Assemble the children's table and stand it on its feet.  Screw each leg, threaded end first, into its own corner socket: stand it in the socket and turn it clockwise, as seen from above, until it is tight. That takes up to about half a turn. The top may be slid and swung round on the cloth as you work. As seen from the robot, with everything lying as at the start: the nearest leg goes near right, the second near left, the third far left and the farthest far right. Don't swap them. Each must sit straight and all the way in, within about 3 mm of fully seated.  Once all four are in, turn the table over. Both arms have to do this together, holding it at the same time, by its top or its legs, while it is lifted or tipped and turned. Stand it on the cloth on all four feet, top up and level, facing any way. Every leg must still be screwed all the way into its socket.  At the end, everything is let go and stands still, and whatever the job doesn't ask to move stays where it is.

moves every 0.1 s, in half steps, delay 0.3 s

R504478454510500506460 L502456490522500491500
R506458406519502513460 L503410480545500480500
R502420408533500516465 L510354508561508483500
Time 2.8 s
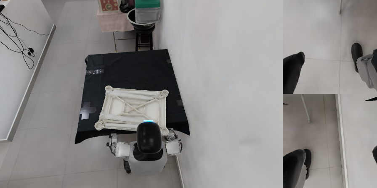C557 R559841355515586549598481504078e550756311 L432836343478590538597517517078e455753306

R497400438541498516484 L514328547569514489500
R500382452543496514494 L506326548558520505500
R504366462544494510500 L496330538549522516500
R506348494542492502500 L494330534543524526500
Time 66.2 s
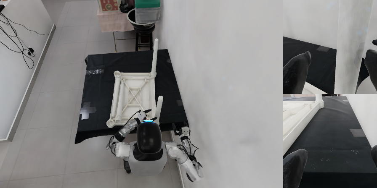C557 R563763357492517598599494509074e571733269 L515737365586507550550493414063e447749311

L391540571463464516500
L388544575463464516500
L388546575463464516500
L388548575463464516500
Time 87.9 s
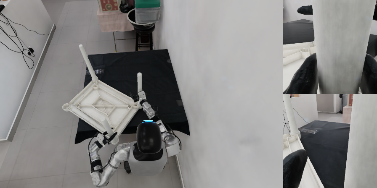C557 R483742414456505590590495544074e532744334 L449742338569502572572494431037e439731265

R605504427502514500500 L580494500502536498490
R627514444502518502500 L606494497502534500490
R638518454502522502500 L620492495504534498490
R644520458504522502500 L630492494504534498490
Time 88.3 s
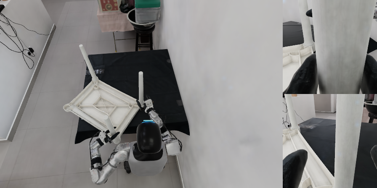C557 R496743398459505591591494541074e543754319 L456742339578501562562494422037e437732269

R646520459504524502500 L632492496502534498490
R648520459504524502500 L630494500502532498490
R648520457504524502500 L628496502500532498490
R643524444502524500500 L622496510500524496514
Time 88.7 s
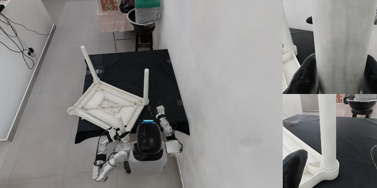C557 R520748390470506595595494530074e554757304 L474742341587501549549495413037e437735272

R637532434498524498500 L617494517500516496508
R616534413492518496500 L615492527500508496505
R599536398488514495500 L612488539
R579536385484512495500e486452401 L606482543
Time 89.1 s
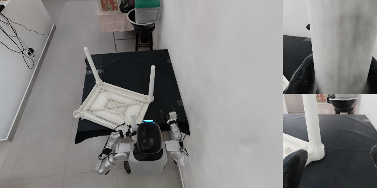C557 R543753382483505598598495518074e559754289 L496743343594502534534494406042e438742283

R567530381486510495500e476448407 L600476545
R546516422490506494500 L594474550502496498500
R528502463496504494500 L590470554504490498500
R519500487 L589468558504486496500
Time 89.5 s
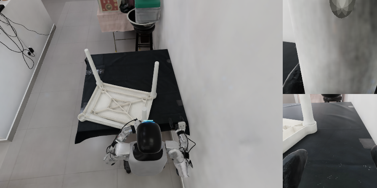C557 R558762364490514598599496511074e559747274 L515743350595503531531493405045e447751297

R517502489 L589466560504482496500
R515504489 L589464562504478496500
R515504489496504498500e500492492 L556470539506486496500e548490542
R512504491 L556470539506486496500
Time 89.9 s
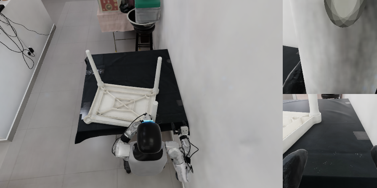C557 R561762358491515598599495510074e557744268 L530740360593504537537492407045e458754310

R508502494e500496496 L537468524508490494500e527486531
R504502496e500498498 L527470513506494494500e515488525
R502502498e500500498 L512468499508500492500e495490520
L529462513506496490500
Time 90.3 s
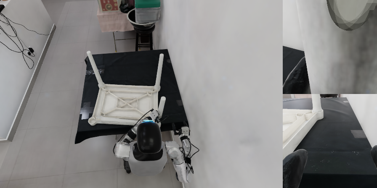C557 R562762357492516598599494509074e557744267 L541739369588506546547493412045e468752317

Re500500500 L530460511506496490500e519486525
Re500500500 L522464507506496490500e511488521
L529458513508494490500
Re500500500 L530458511506496490500e521484523
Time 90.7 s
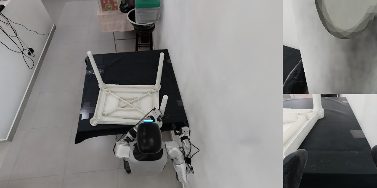C557 R563762357493516598599494508074e557743267 L543739371587507549550494413045e469751320

L530460511506494490500
L526462509506496490500
L522462507508498490500
L516462501508500490500
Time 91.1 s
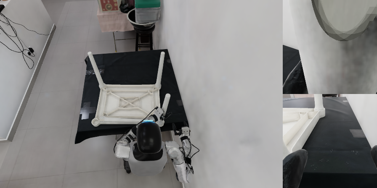C557 R563763357493517598599494508074e557743267 L546739374585508553553494416045e472749323

L510462496508500490500
L510462496508500490500
L510462496508500490500
L510462496508502490500
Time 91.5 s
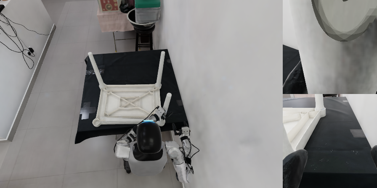C557 R563763357493517598599494508074e557743267 L548739375584508554555494417045e474748324

L508466496508502490500
L506474496506502492500
L504484498
L502492498
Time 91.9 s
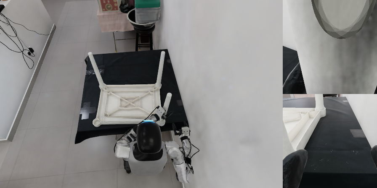C557 R563763357493517598599494508074e557743267 L549737375583506555555494417045e474748324

L502496498
hold
hold
hold
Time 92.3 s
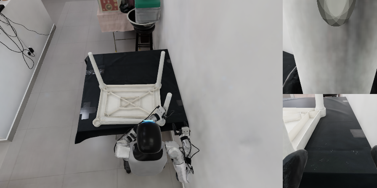C557 R563763357493517598599494508074e557743267 L549734375583503555555495417045e475748325

L502498500500500500519
L502498500500500500519
L461504476498500502511
L422504452
L397504435498502504500
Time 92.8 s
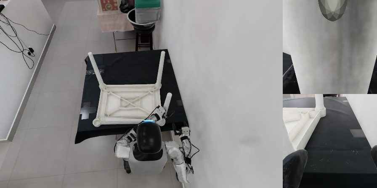C557 R563763357493517598599494508074e557743267 L549734375584502555555495417057e474748324

L395502433498504506500
L394518459495510524466
L395536481490516542466
L402552504486520553480
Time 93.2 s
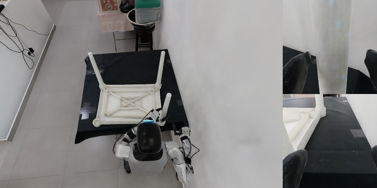C557 R563763357493517598599494508074e557743267 L536735367584504554554495416063e463751319

L407558514481518557500
L409562520481518559500
L407566526481516559500
L403568528481514559500
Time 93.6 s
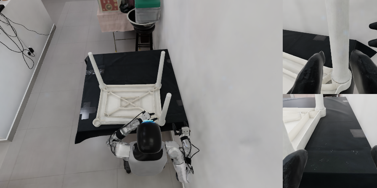C557 R563763357493517598599494508074e557743267 L520740363586526543544504410031e447745318

L405568526481514561500
L401570530483514563500
L398568531485514561500
L392572531485514561500
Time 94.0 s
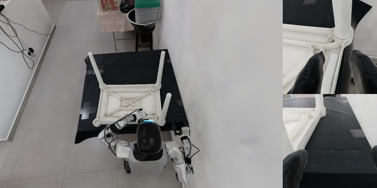C557 R563763357493517598599494508074e557743267 L507750365576559526527509404031e438732324

L388574531487512561500
L388576531489510558500
L390576531492510554500
L423548527496502534500
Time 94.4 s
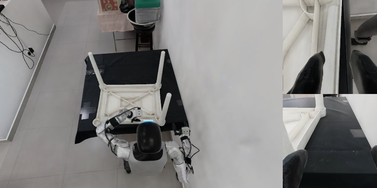C557 R563763357493517598599494508074e557743267 L493761368553584511509507401031e437722329

L453520520499496518500
L473500515504492506500
L481494517504492502500
L483494517504492502500
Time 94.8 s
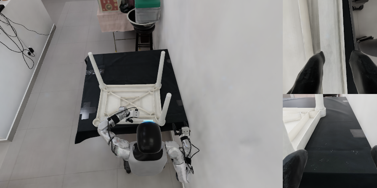C557 R563763357493517598599494508074e557743267 L480773370530595502498502400031e439720332

L481494515504492502500
L485494515504492502500
L494494510
L494496506
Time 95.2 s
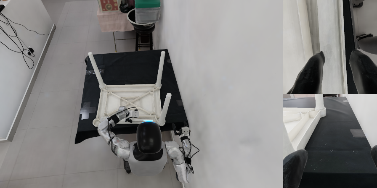C557 R563763357493517598599494508074e557743267 L479774370528596501499502400031e439720332

L498496504
hold
hold
hold
